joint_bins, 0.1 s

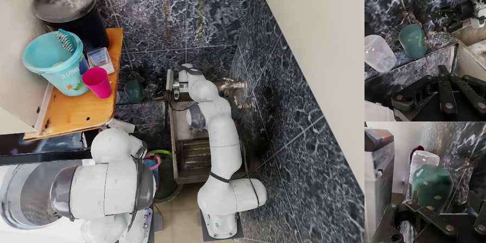R joints 3 63 9 -73 91 113 31, 746 120 301, 17 98 -13, 97 -13 22, 88. L joints 49 -20 -51 -166 -152 139 -18, 460 212 363, 86 -18 -48, -31 -93 -20, 1. Camera -83 -37 1313, 47 -3 -88, -9 -100 -1

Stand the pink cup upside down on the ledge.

128 120 128 122 128 127 113 254 128 128 128 128 128 128 128 0
